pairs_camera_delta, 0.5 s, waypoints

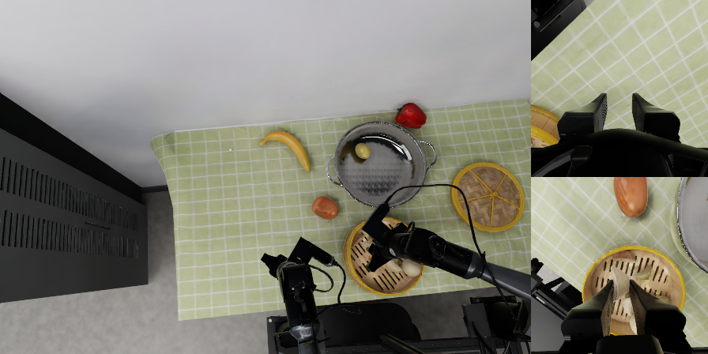R 290 187 924, -14 21 97, 66 -71 25, 22. L 54 241 896, -2 18 98, -85 -52 8, 29. Camera 1058, 0 -26 -97

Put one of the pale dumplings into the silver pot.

R: position x=+3 y=-185 z=+48 rotation rx=+15.6 ry=-10.2 rz=+10.6 grip=-11 | L: position x=+0 y=+0 z=+0 rotation rx=+0.1 ry=+0.0 rz=+0.0 grip=+1
